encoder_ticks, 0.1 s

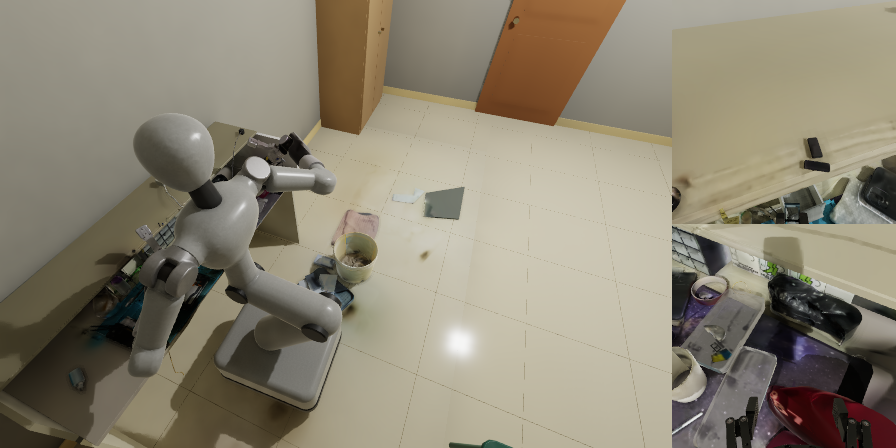R joints -55 43 60 -90 33 8 68, 257 -537 159, 71 38 -59, 48 -88 1, 69. L joints -16 34 60 -117 -56 26 51, 407 32 97, 79 -28 -55, -33 -94 -1, 13. Camera -610 515 1236, 24 -61 -75, -93 -36 0
1420,2534,2729,1022,2419,2141,2817,69,1863,2439,2733,717,1416,2348,2624,13

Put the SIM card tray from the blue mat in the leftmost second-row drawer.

1420,2534,2729,1022,2419,2141,2817,69,1851,2355,2712,749,1377,2389,2709,7
